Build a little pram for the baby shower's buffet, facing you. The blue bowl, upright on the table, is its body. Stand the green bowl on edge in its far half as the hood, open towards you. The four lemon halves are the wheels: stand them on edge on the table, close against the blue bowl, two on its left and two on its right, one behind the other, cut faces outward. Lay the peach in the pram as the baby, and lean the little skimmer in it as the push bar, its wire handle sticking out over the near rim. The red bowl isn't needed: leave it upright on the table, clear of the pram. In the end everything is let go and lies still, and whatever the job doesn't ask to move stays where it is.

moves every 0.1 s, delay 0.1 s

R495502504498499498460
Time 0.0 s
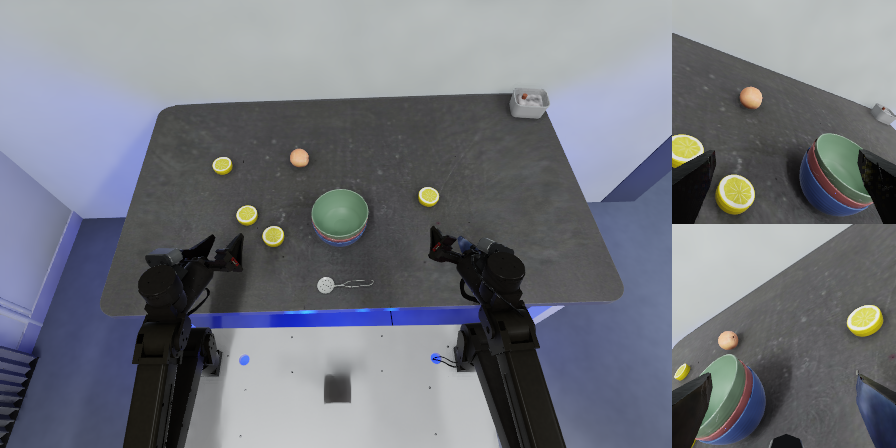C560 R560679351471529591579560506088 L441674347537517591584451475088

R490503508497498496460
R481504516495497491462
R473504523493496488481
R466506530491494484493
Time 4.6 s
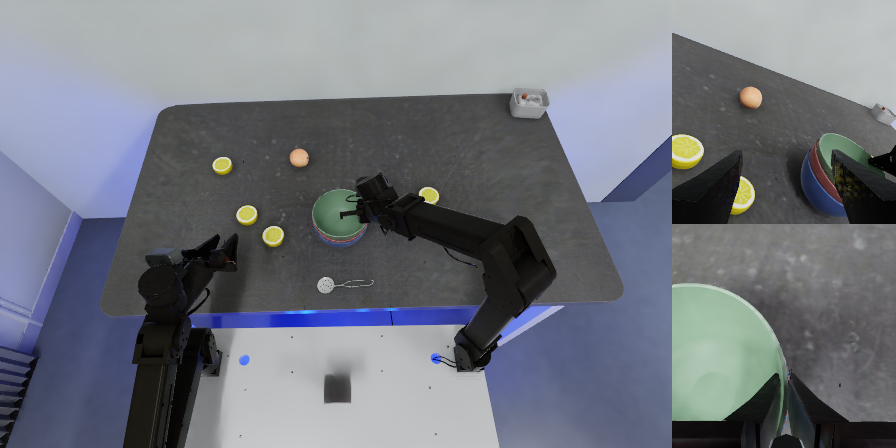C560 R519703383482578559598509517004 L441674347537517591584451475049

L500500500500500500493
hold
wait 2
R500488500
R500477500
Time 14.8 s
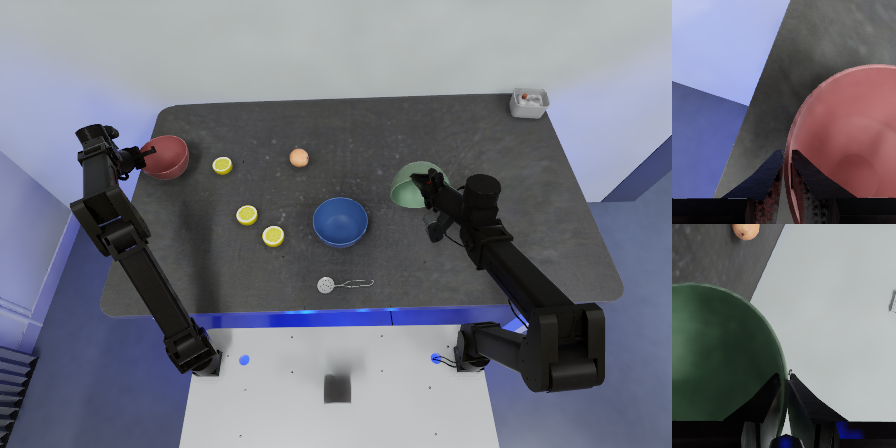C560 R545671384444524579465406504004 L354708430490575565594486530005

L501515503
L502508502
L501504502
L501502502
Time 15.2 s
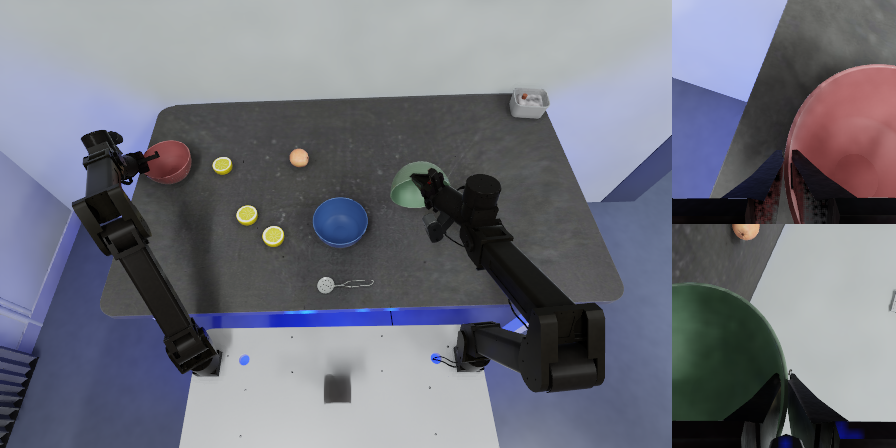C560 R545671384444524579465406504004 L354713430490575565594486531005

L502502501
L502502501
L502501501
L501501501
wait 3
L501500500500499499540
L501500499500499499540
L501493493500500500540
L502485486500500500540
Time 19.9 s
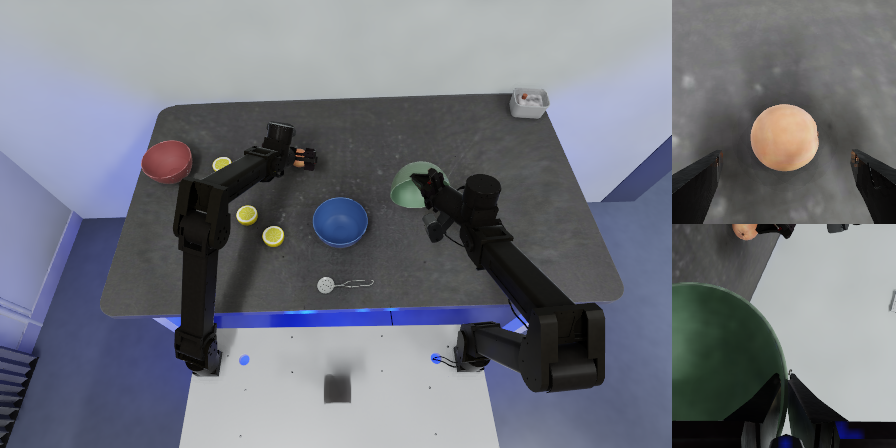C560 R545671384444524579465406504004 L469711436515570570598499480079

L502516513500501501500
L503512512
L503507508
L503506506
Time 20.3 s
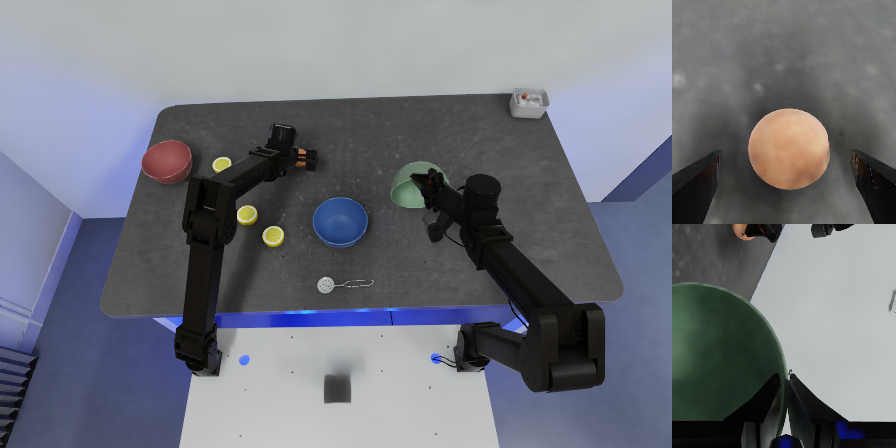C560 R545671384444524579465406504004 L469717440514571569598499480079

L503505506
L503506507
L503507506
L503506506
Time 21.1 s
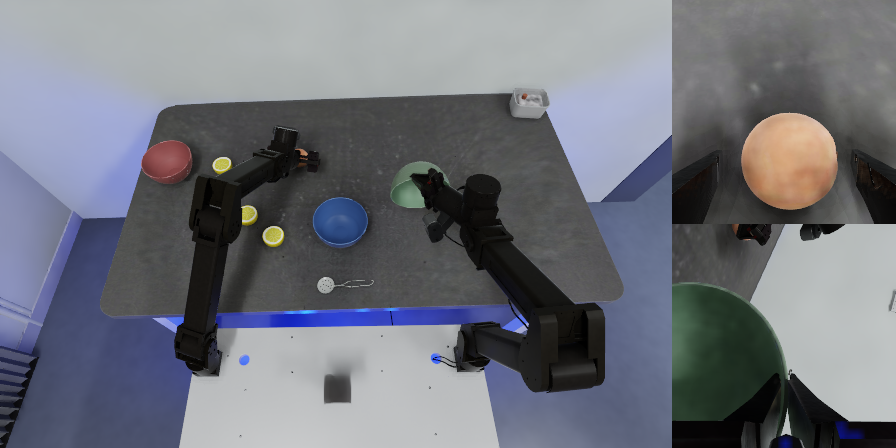C560 R545671384444524579465406504004 L470722443514571569598500480079

L502499502
L502499502
L502500502
hold
hold
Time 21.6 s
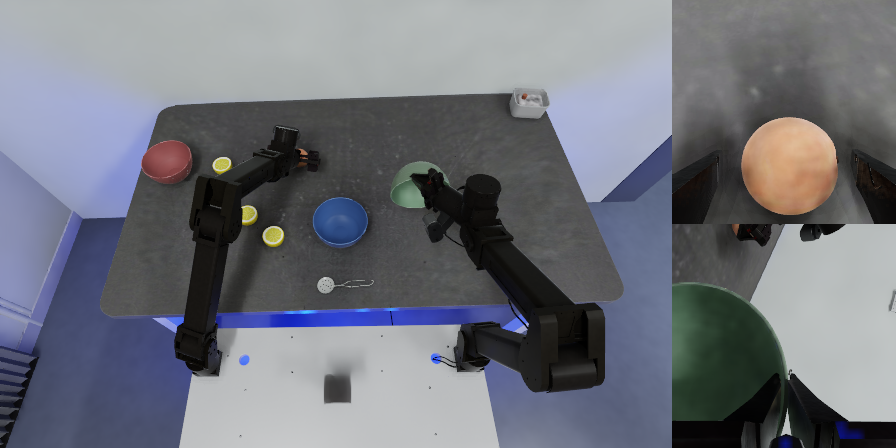C560 R545671384444524579465406504004 L470721444514570570598500480079

hold
hold
L500500500500500500467
L500500500500500500467
L500500500500500500480
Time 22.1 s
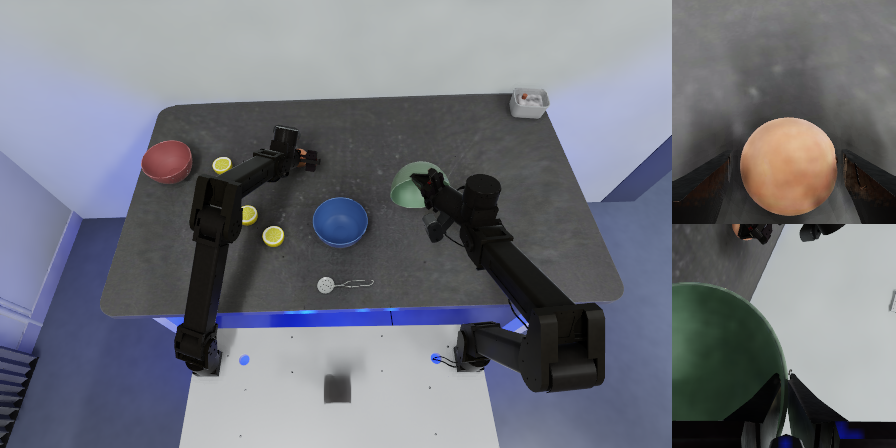C560 R545671384444524579465406504004 L470722444515570570598500480061

L500500500500500500490
L500500500500500500491
L500500500500500500491
L500492499
L500483498
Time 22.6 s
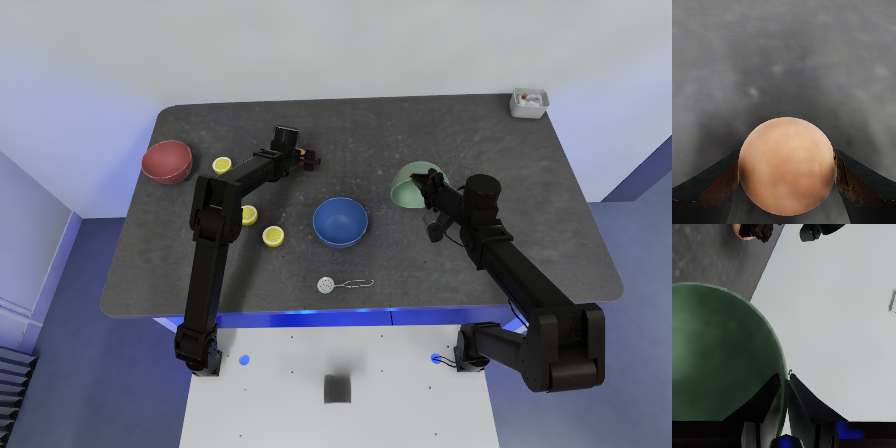C560 R545671384444524579465406504004 L470722444515570569598500479055

L504479490497499500490
L508477484495498500490
L514479474493497500490
L515482467491496501490
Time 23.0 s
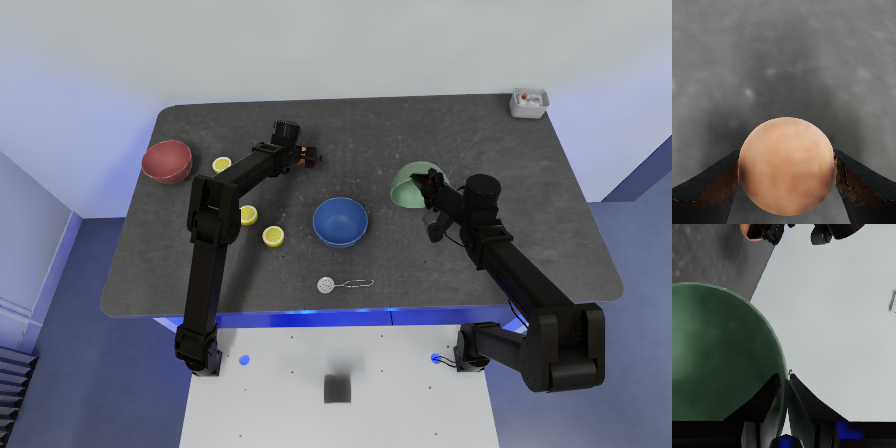C560 R545671384444524579465406504004 L472715440514573566598499480055

L517479457489495501490
L519477450487494502490
L521474446486494502490
L521475444486494502490
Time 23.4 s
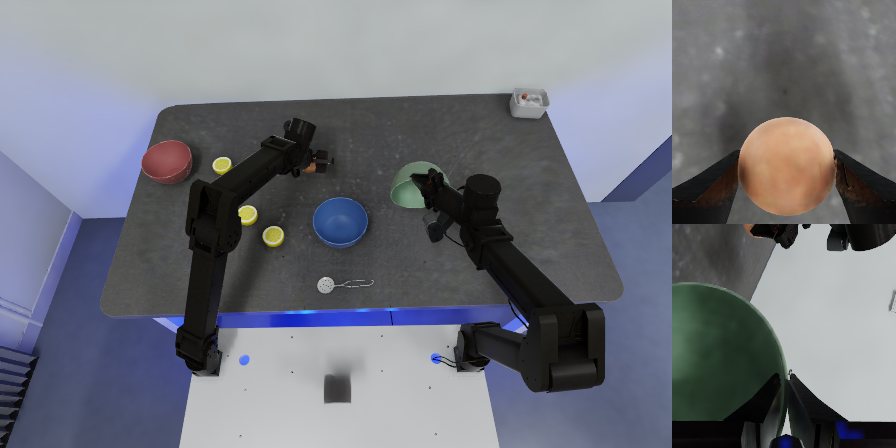C560 R545671384444524579465406504004 L481707424511582556599498484055

L519476443485493502490
L518477443485493503490
L518483441485493503490
L517489441485493503490
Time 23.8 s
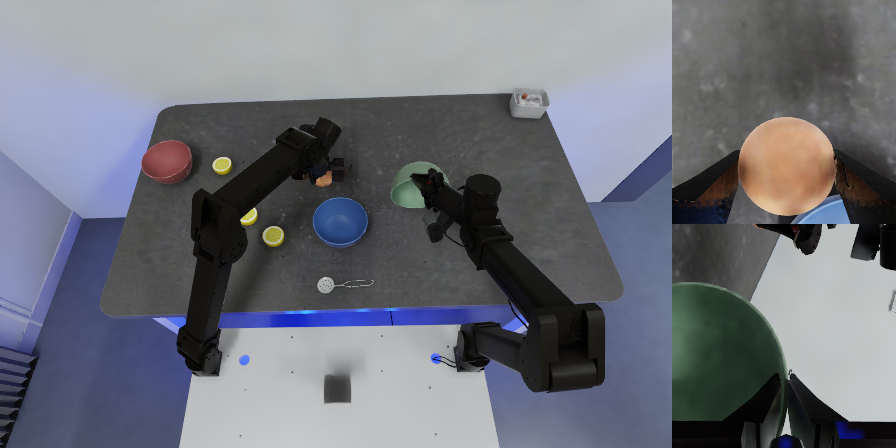C560 R545671384444524579465406504004 L492698404508591541599496490055

L516500445486493503490
L516508449487493503490
L512513458489494503490
L509514465490495502490
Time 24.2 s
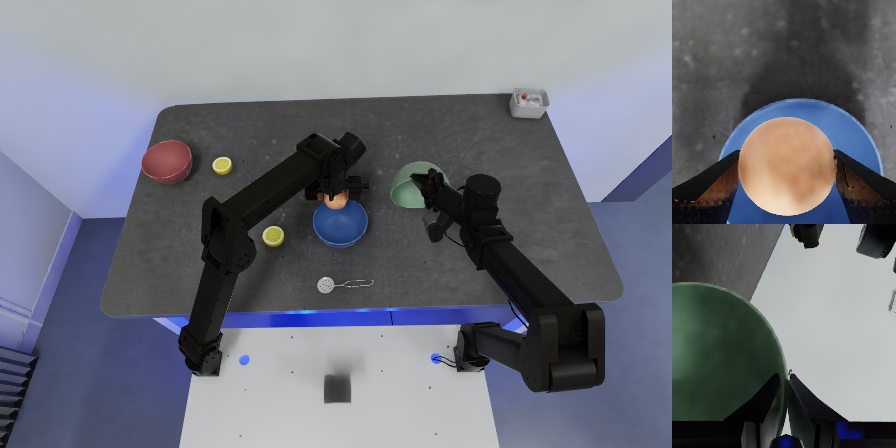C560 R545671384444524579465406504004 L500698385504596527600497496055

L504511476493496502490
L502507483495497502490
L499504490497498502490
L497502494
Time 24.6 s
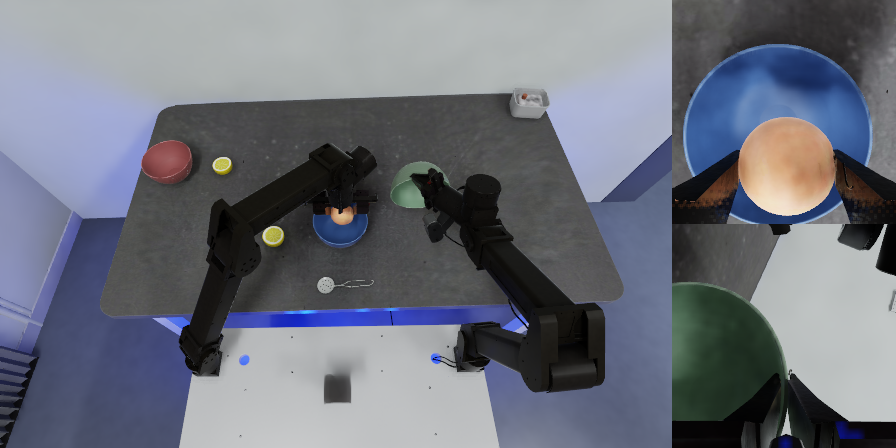C560 R545671384444524579465406504004 L504702377503598519600497499055

L496500497
L496500497
L496500497
L497500498
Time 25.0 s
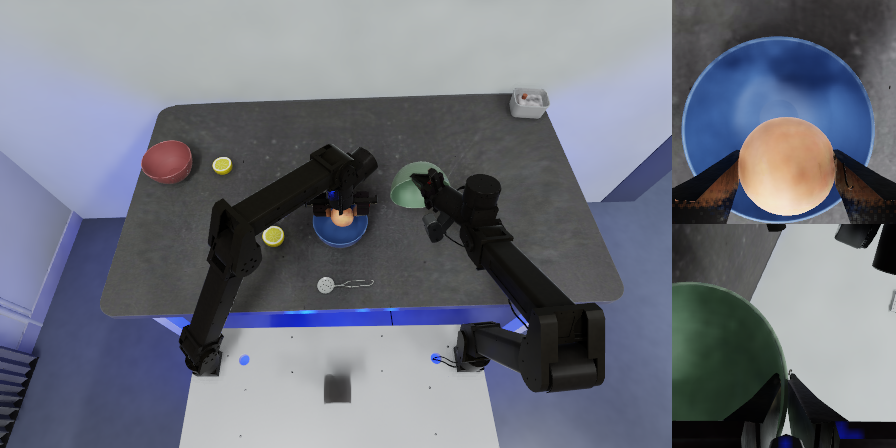C560 R545671384444524579465406504004 L504702376502598518600498500055

L498499499
hold
hold
hold
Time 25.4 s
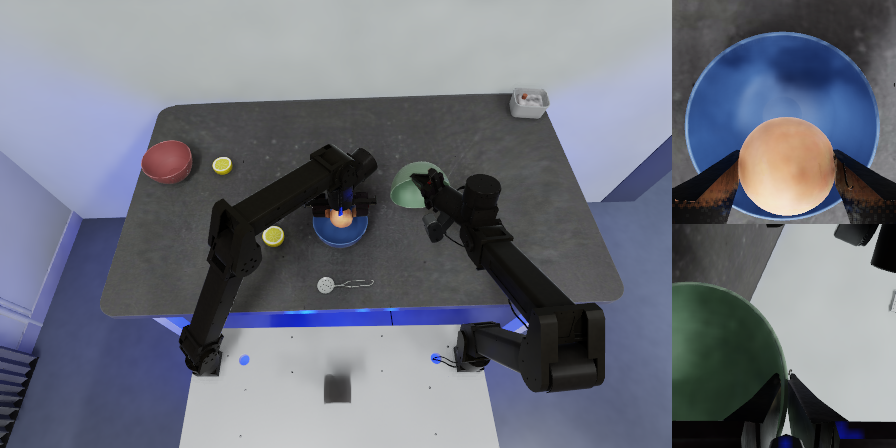C560 R545671384444524579465406504004 L503702376501599517600499500055

hold
L500508501
L500516501
L500524502
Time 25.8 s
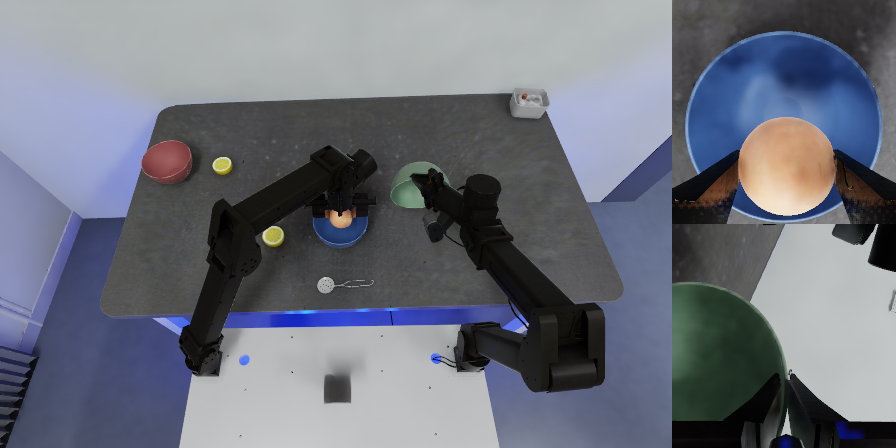C560 R545671384444524579465406504004 L503704376500599517600500500055

L501524503
L501518504
L501514504
L500514503
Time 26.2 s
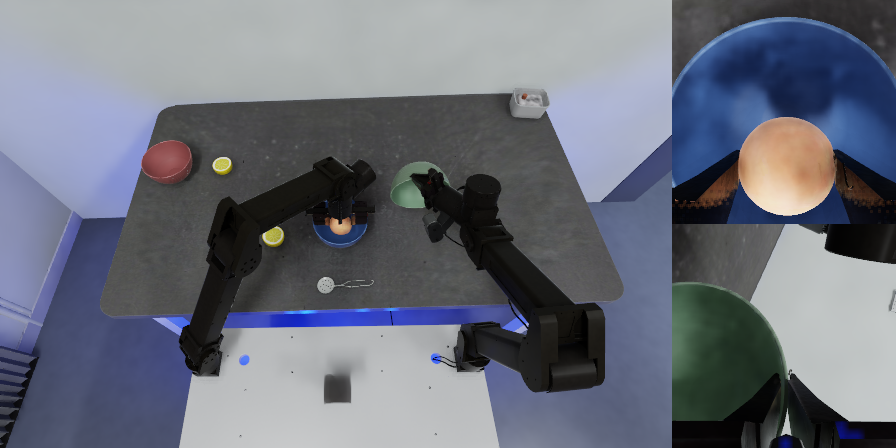C560 R545671384444524579465406504004 L503712376500599517600500500055

L500514502
L500512503
L500508503
L500508502
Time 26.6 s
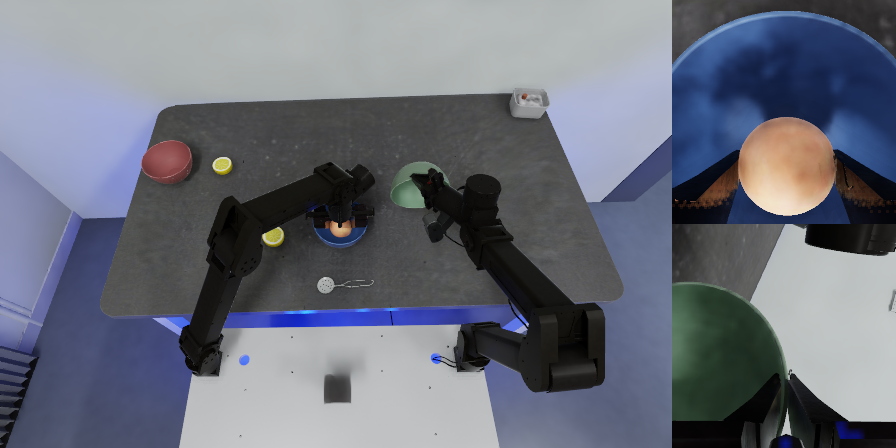C560 R545671384444524579465406504004 L503716376501598518600499501055

L500509501
L500510501
L500510501
L500508502
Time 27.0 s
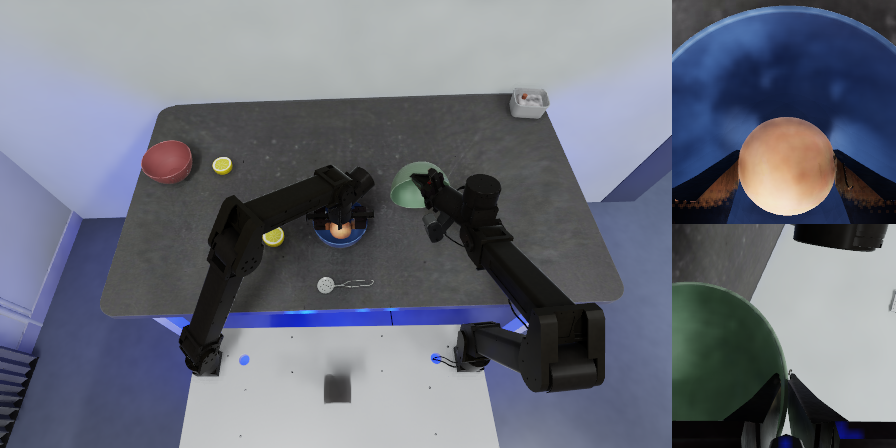C560 R545671384444524579465406504004 L502718376501598518600499501055

L500505502
L500504501
L500503501
L500503501
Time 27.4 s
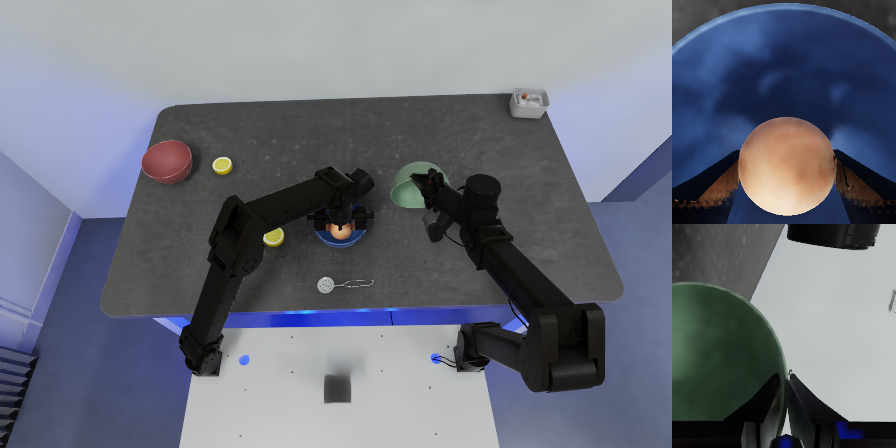C560 R545671384444524579465406504004 L503719376501598518600499501055

L499503501
L500502501
L499502501
hold
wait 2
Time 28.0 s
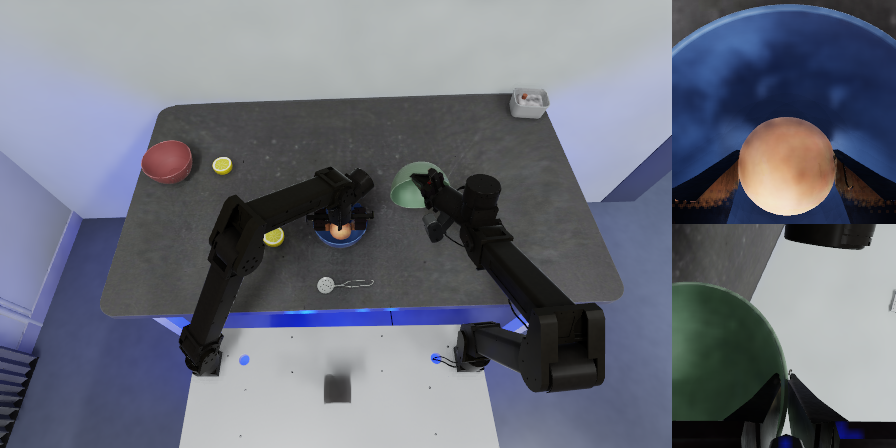C560 R545671384444524579465406504004 L502720377501598518600499500055

hold
L500500500500500500514
L501499500501500500510
L500490500501500500506
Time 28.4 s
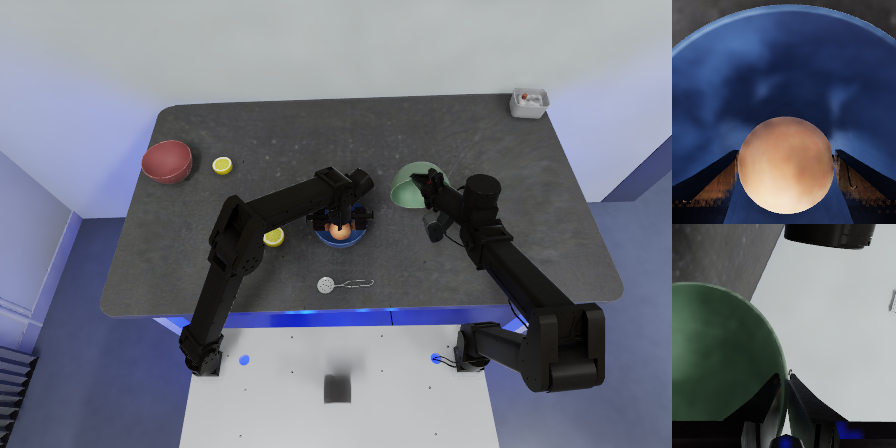C560 R545671384444524579465406504004 L502720377501598518600499500062

L500481499
L500470499
L499465498
R495500500 L495466498501498501500
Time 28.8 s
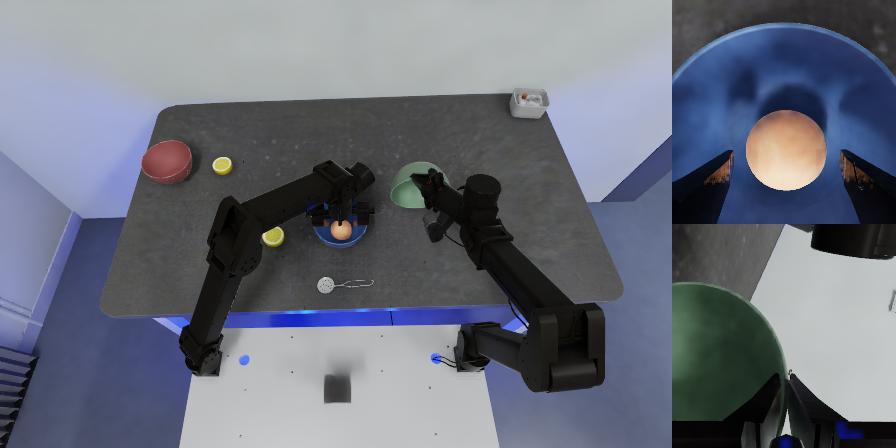C560 R545671384444524579465406504004 L503713377502598519600498500065

R489499500 L491468498502497502500
R479498500 L478476501505493502500
R473497501 L466483504509489502500
R464495501 L451491510513485503500
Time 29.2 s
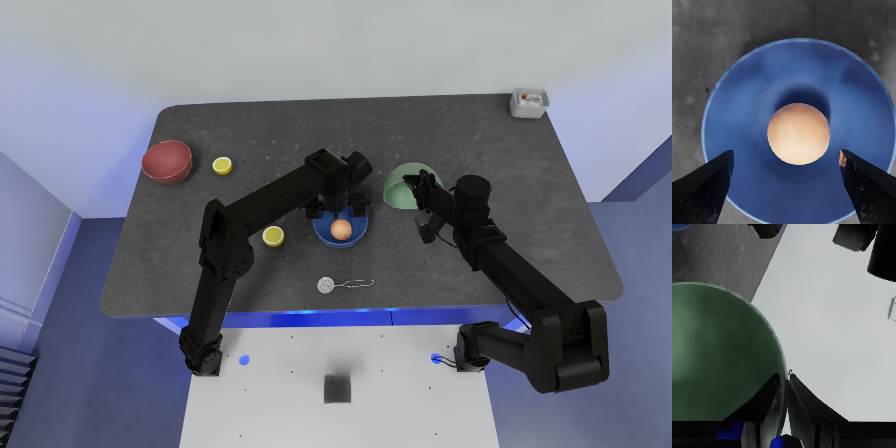C560 R538671383443525578465407503004 L498703376499597523600500504065

R459494502 L443496515517482503500
R455493502 L439502517518481503500
R455493503500503502496 L439505518519481504500
R455495502500503502496 L442513517519482504500
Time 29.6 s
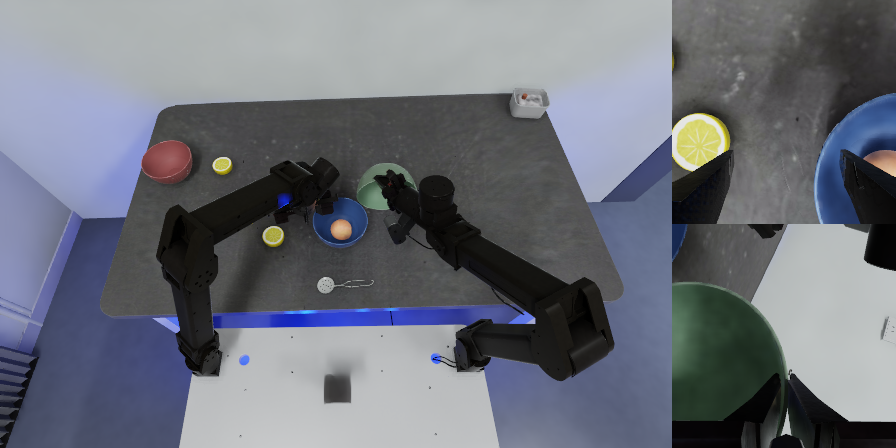C560 R521669382442525578464407503004 L475703380486591538596503526065

R456497502501503502496 L443518516519482505500
R461502502 L447519515518483504500
R466506503 L451516515518484504500
R474508503 L460512514516487503500
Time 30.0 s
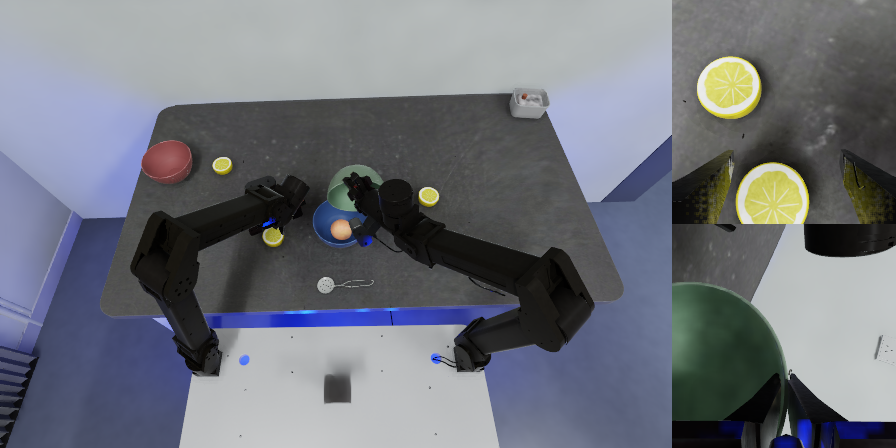C560 R503670382442525578464407503004 L452712383470581551588504547065

R479507503500502502496 L467509512513489503500
R485504503 L477505510510492502500
R489502502 L484503507507494501500
R495500502 L493500504504497500500
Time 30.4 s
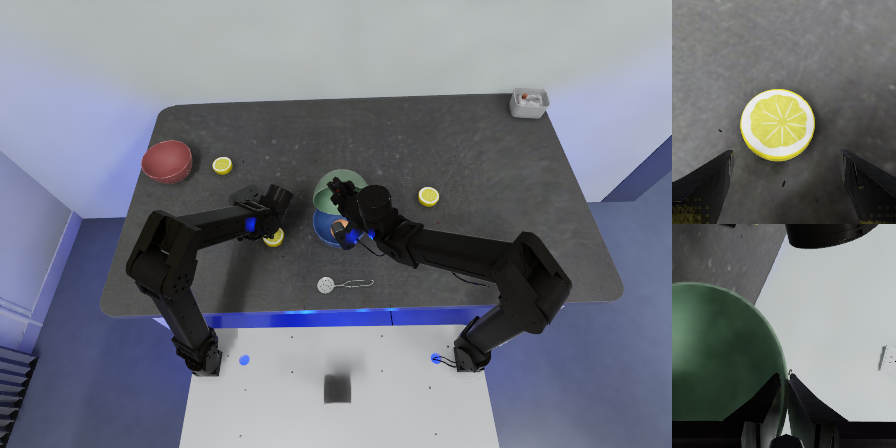C560 R496674382443525578465407504004 L440717386460572556582501558065

R498499502 L497498502
R500498502 L499498501
R499499502 L499498501
L499498501
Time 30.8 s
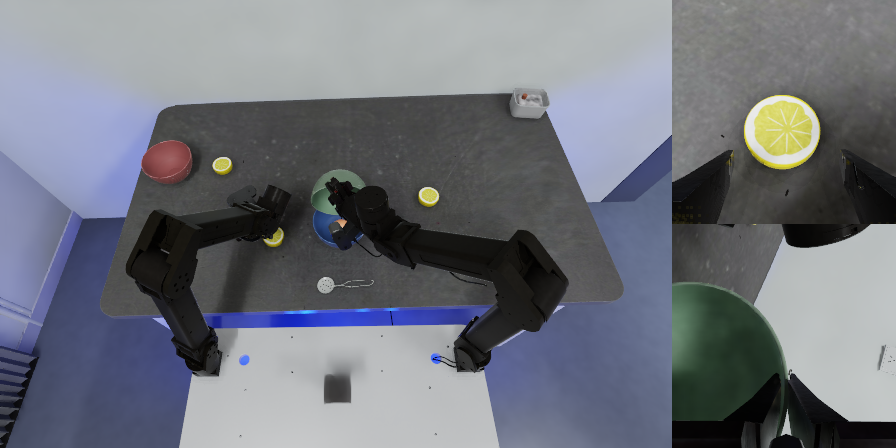C560 R495674382443524579465406504004 L439717387459571557581500559065

L499498501
hold
hold
hold
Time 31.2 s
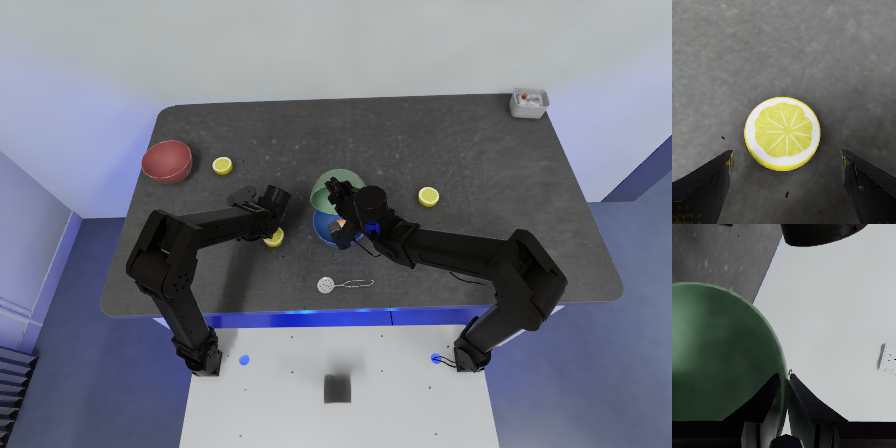C560 R495674382443524579466406504004 L439717387458571557581499559065

hold
R500507499501498500496 L498503502501500500514
R500515499503496499496 L495506504501500500514
R501524497504494498496 L493509507500501501508
R500524496504494498496 L494511508
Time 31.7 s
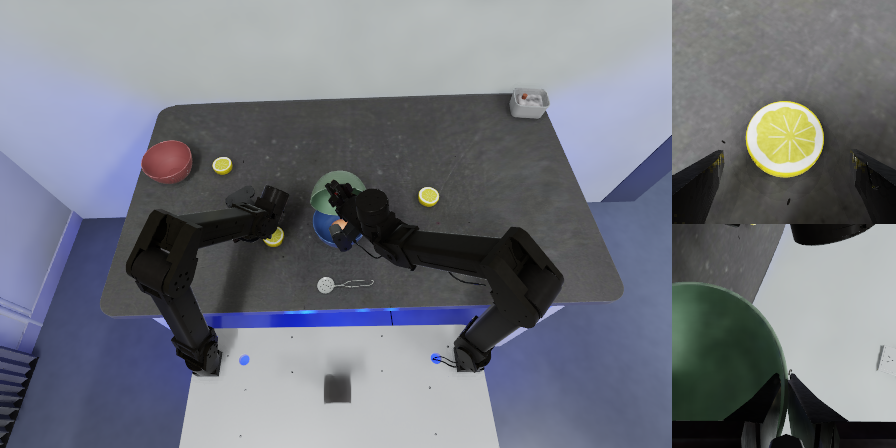C560 R495677382442522578466406501004 L438718388458570558580498560078

R499515497503495499496 L497509506
R499510496502497499496 L499509505
R500511494 L499509505
R500513493 L499509505
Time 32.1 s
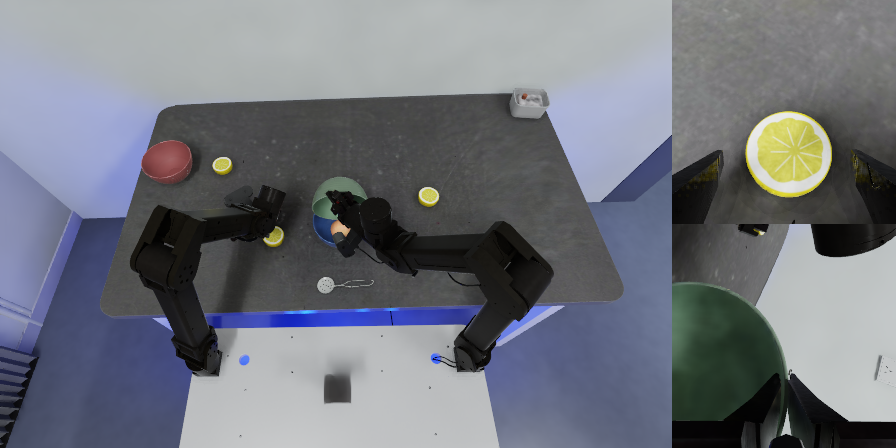C560 R495682381439520577465406497004 L435721391457569558580499560078

R500513493 L500508504
R500514494498499498496 L500507504
R500514495497499498496 L500508504
R501515495497499498496 L500508504
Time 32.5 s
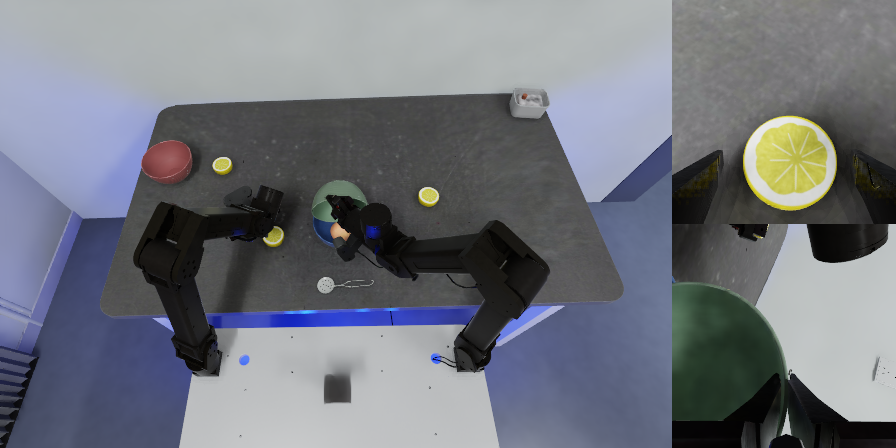C560 R495684380438519577466406496004 L434723392457569558580499560078

R501517495496499498496 L500508505
R501516496496499498496 L500506504
R501513496497499498496 L502504502
R501509497 L503502501
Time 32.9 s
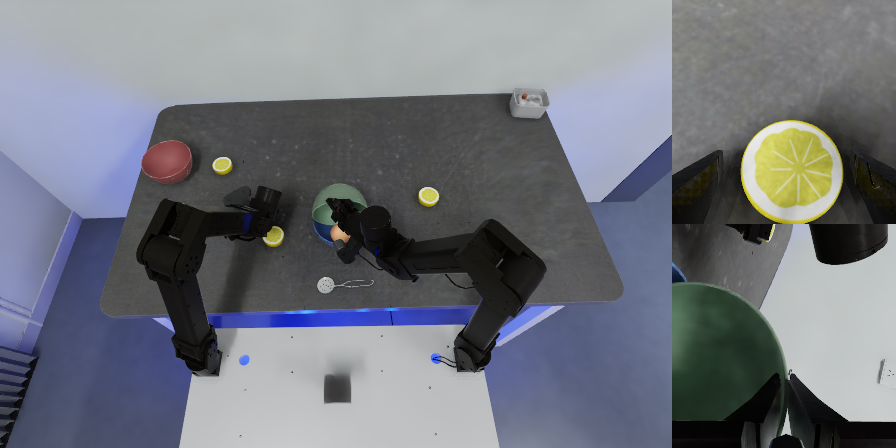C560 R495687379438520576466406497004 L433725393457569558580500560078

R500506497 L503502501
R500505497 L503502500
R501505498 L503502500
R501504499 L502502500
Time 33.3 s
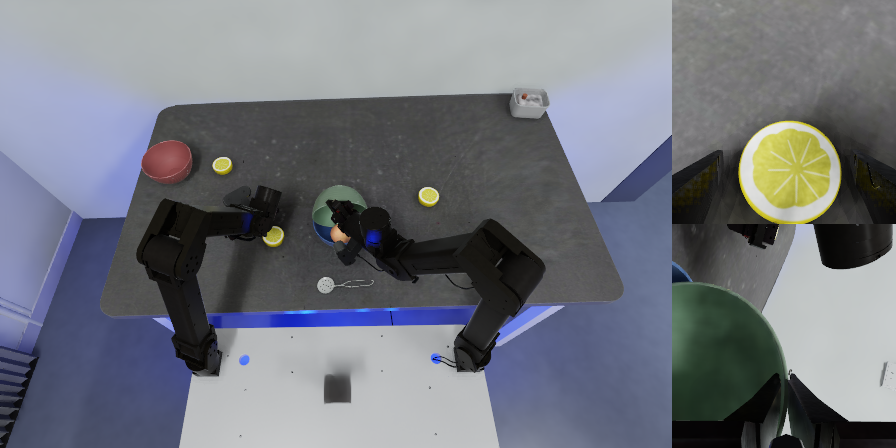C560 R495688378438521576465406497004 L433725394458570558580499560078

R501503499 L501502500
R501503500
R501502500
R501502500
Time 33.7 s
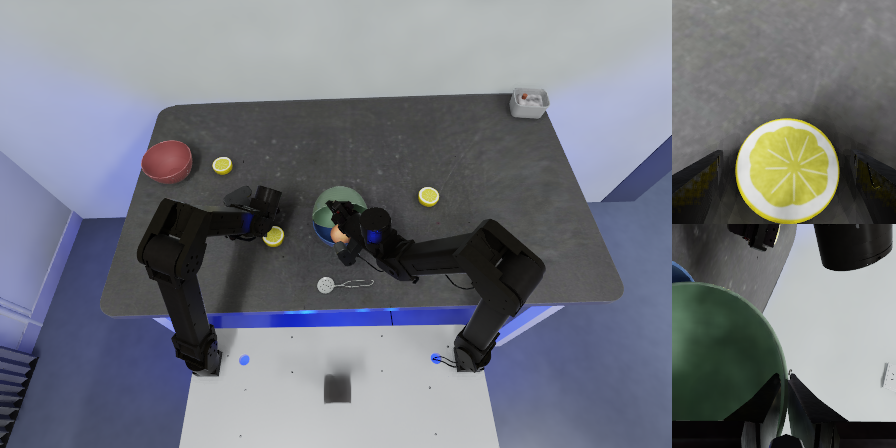C560 R495688378438521575465406498004 L434725394458570558581499559078

R501502500
R500502500
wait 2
R500501499499500500540 L500500500501500500470
R500501499499500500540 L500500500501500500471
R500500500500500500531 L500499500500500500483
R499497500501500501511 L500499500500500500490
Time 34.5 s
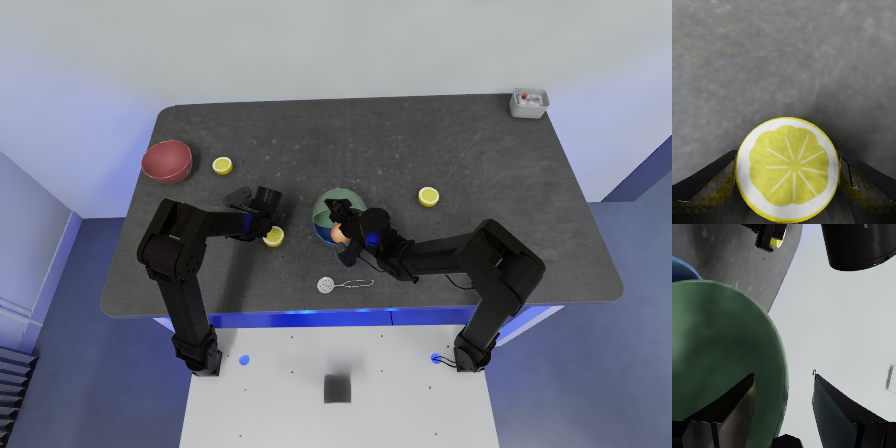C560 R495689378438523575464407499038 L434726394458570558581499559060

R499497500 L500499500500500500490
R500498500 L500499500500500500490
R500499500
hold
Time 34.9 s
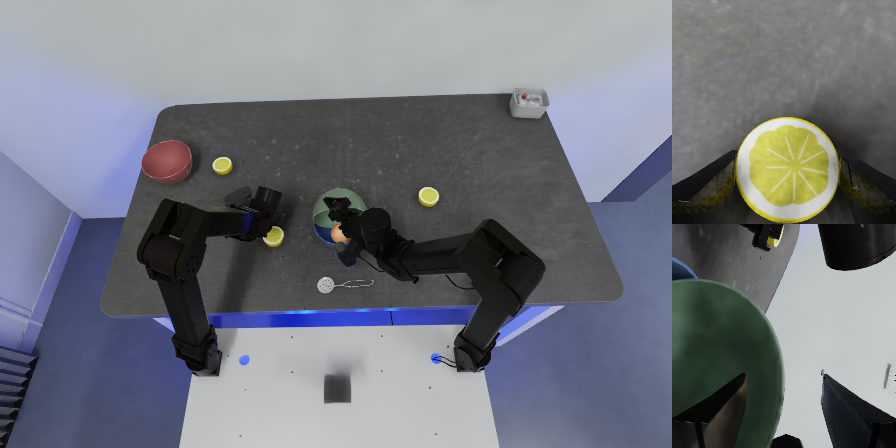C560 R495689378438522575464407498044 L434726393458570558581499559060

R505498493 L501491500
R511496486 L501482500500499499490
R516494480498501501500 L502480499498498496490
R518494478496501501500 L503484496496496493490
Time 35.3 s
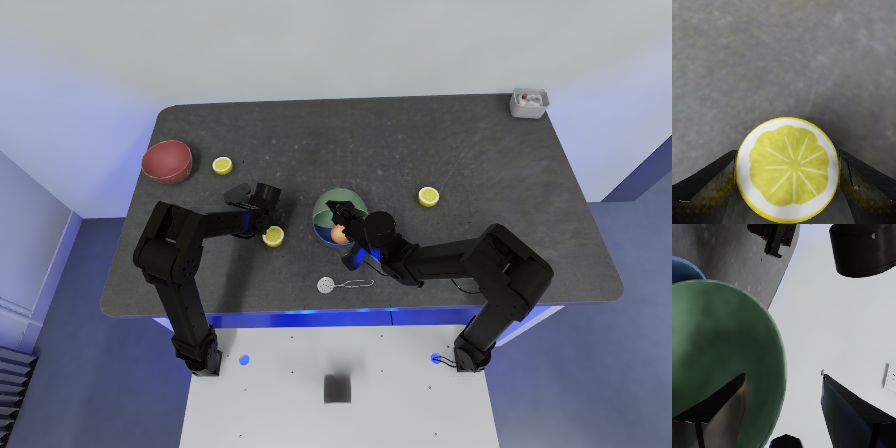C560 R498688374438522575465406498044 L434721394459570558581498559060

R516503477488501502500 L505487492494494490490
R514511478482502504500 L507487491493493489490
R513518479476502505500 L511486488491491485490
R512521480473501506500 L514487484489489481490
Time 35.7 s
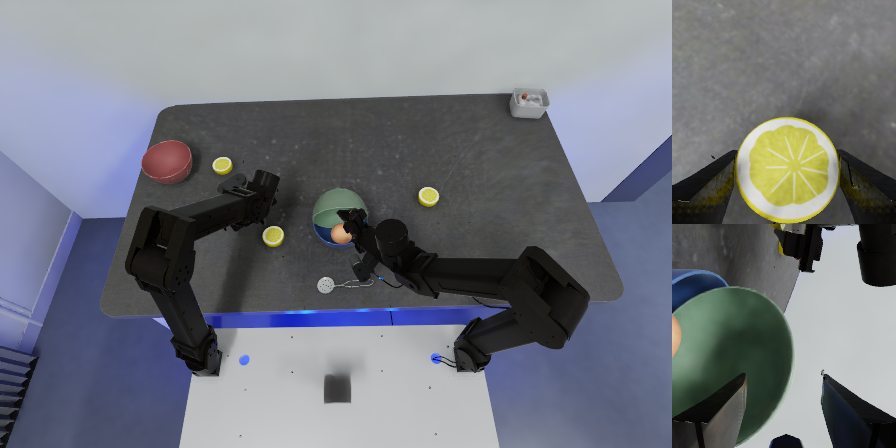C560 R504689366438531572468406513044 L437715392465579551576492564060

R511522481472501507500 L517491480488487479490
R511522481472501507500 L519494478487486478490
R512521482473501507500 L521497477486486477490
R511520482473501508500 L522497478486486477490
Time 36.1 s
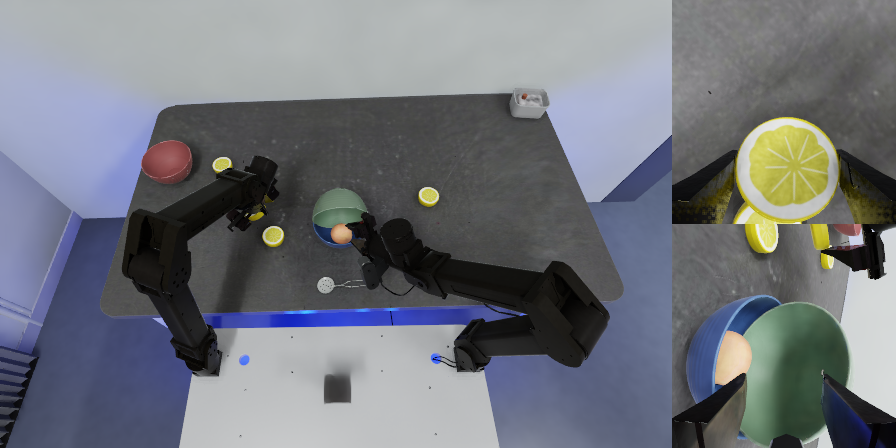C560 R508696360437549560476414544044 L444710387482592536563483576060

R510520481472501508500 L523498478487486477490
R510520480472501508500 L523498478487486477490
R511519481473501507500 L523498479487486477490
R510518481473500507500 L524498480487486477490
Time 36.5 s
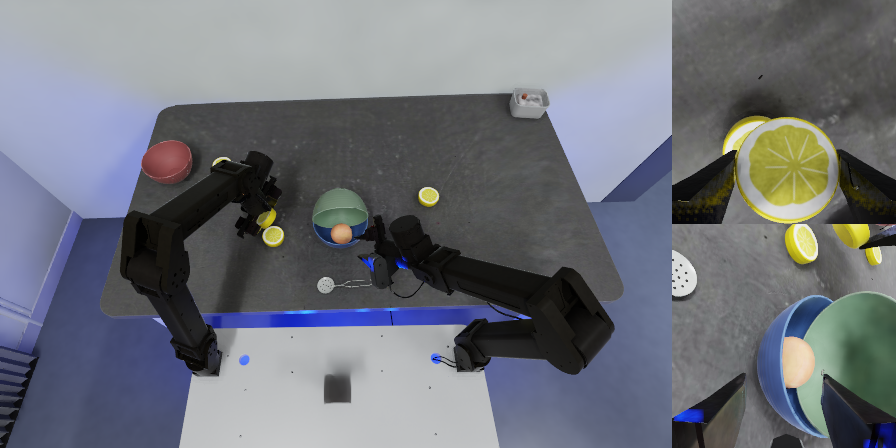C560 R513704354434561544485432572044 L453709379506598520544479587060

R510518480472500508500 L525499480487487477490
R509518480472500508500 L525501480486487477490
R509517481473500508500 L525503482486486477490
R509516480473500508500 L526505484487486477490
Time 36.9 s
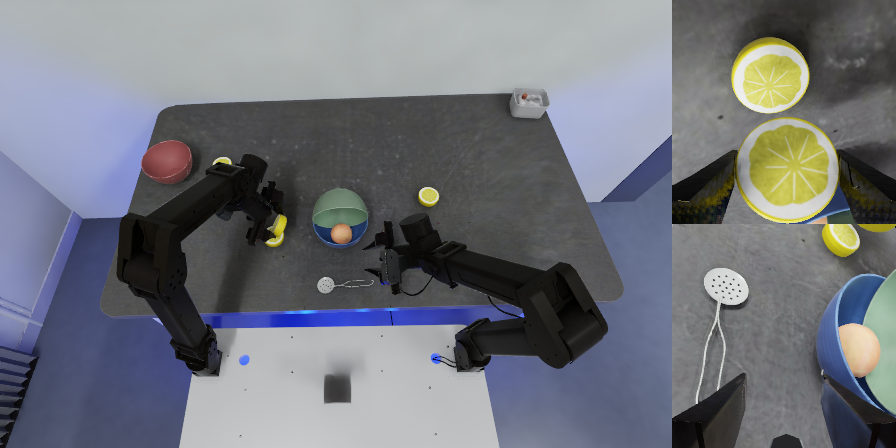C560 R518711348429567523491459591044 L463709372533594508524484596060

R508514481475500508500 L527508488488487478490
R507512483477500508500 L527510492489488479490
R505509486482500506500 L525511497491490482490
R504506488485499505500 L524512499492492486490
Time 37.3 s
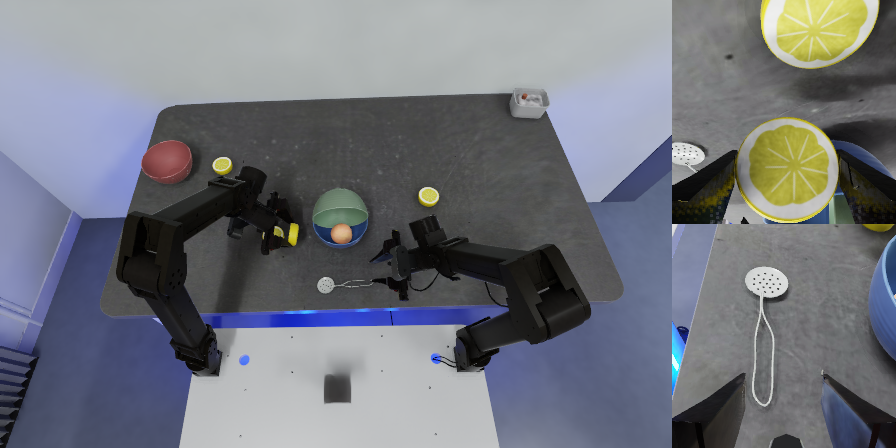C560 R521717342425566505496488599044 L472713368556583502507493600060

R502502491490499504500 L520509501495495490490
R502501493493499504500 L516506501496496493490
R500499495496499503500 L508503501497497496490
R500499496498499502500 L504501499498499498490
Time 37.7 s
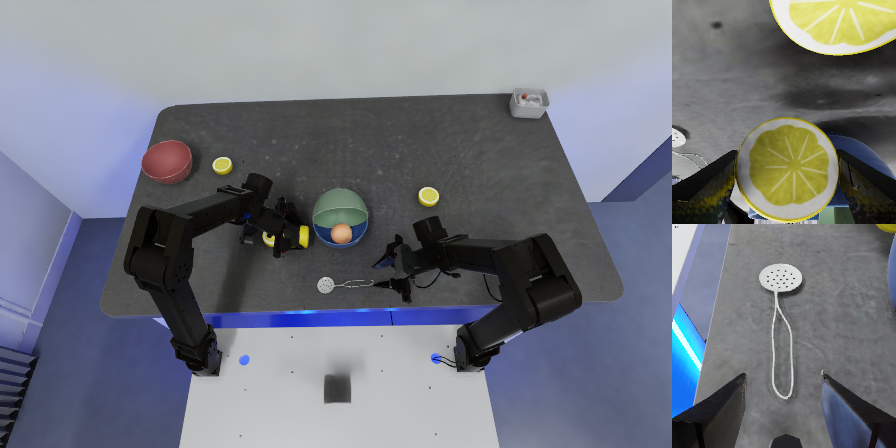C560 R523719340423564498497500600044 L478716369564576502500497600060

R499497497 L501500498
R499497497 L501501498
R499498497 L501501498
R499498497 L501500498
R499498498
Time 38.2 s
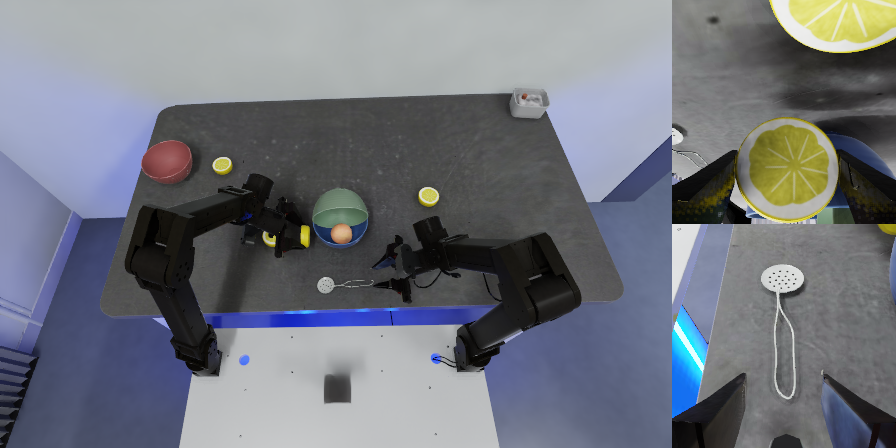C560 R523719340422563497497501600044 L479716369565576502500498600060

hold
hold
hold
hold
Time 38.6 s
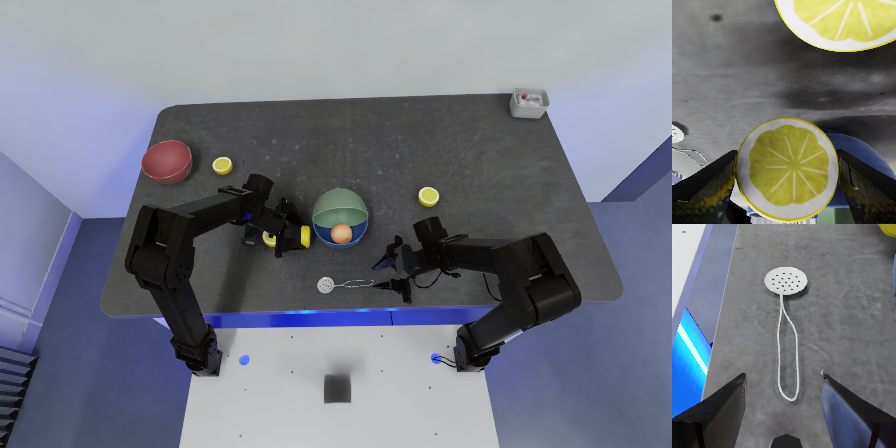C560 R522719339422562496496502600044 L479716368565576501500499600060

hold
R498504501500500500489 L502504499
R495509502501500500489 L505508499
R493514502501500500493 L507510499
R493514502 L507509500500501500490
